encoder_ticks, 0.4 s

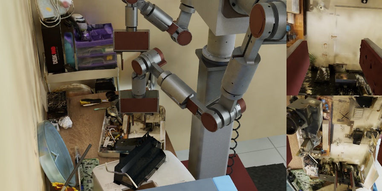R joints 108 -97 -91 -113 7 128 107, 309 -201 241, 5 20 -98, -99 17 -2, 70. L joints -94 -105 150 -90 -3 97 39, 319 13 109, -3 -20 -98, -99 17 0, 40. Torso joints 201. Base. Camera 566 1349 1158, -16 -81 -56, -98 19 0
3277,945,1008,760,2126,3500,3271,70,976,851,3750,1020,2011,3148,2487,40,201,0,0,2048

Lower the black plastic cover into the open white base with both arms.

3277,945,1009,760,2126,3500,3271,69,900,931,3735,860,1894,3282,2539,84,201,0,0,2048
